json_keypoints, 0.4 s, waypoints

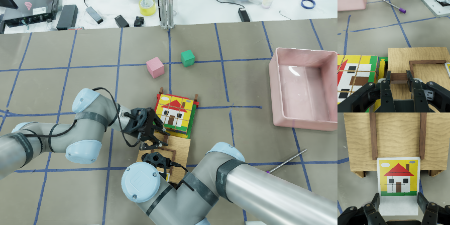R 215 58 67, -3 2 -100, -23 -97 -1, 75. L 395 16 86, -16 -68 -71, -97 23 -1, 33. Camera 177 -20 801, 41 3 -91, -2 -100 -4
{"right": {"points": [218.2, 55.6, 186.8, 226.1, 104.1, 67.4, 203.7, 11.3, 66.4]}, "left": {"points": [414.4, 98.6, 171.8, 369.6, 22.7, 86.1, 421.2, 10.3, 86.6]}}

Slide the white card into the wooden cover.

{"right": {"points": [230.4, 53.0, 186.9, 233.8, 82.1, 67.3, 220.7, 28.0, 66.7]}, "left": {"points": [414.3, 98.6, 171.8, 385.6, 18.9, 86.2, 405.2, 14.2, 86.4]}}
